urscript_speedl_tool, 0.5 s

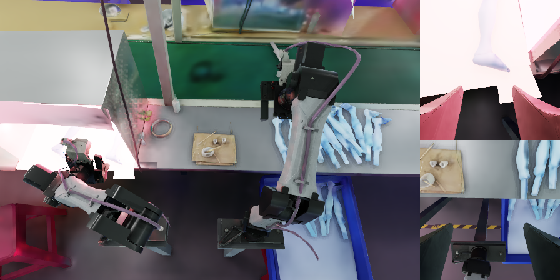R 214 588 401, -1 88 47, 100 1 0, 87. L -367 788 331, 13 49 86, 99 -3 -13, 59. Camera 885, 2 88 48, 100 -2 0

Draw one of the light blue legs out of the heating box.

speedl(in_tool([0.000, 0.000, 0.000, 0.00, 0.00, 0.00]), a=5) # right
rq_move(0) # right
speedl(in_tool([-0.056, -0.030, 0.052, -0.12, 0.08, 0.03]), a=5) # left
rq_move(88) # left
